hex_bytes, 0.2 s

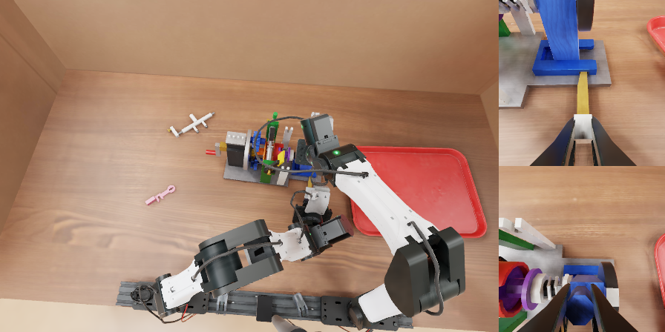R 189 726 368, 6 83 56, 99 1 -12, 18. L 201 837 260, 12 51 85, 99 -1 -14, 14. Camera 868, 1 92 40, 100 -2 0

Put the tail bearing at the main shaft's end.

800800800800800800F6381880B82A800800800FFF
